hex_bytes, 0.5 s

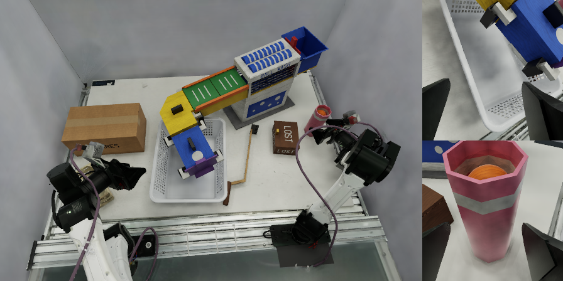R 440 852 576, -50 3 87, 87 2 50, 83. L -255 718 327, 55 26 79, 79 -48 -39, 83. Camera 932, -1 86 51, 100 1 0

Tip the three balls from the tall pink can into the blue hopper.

7188048A77E58107E3001800800800800800800000
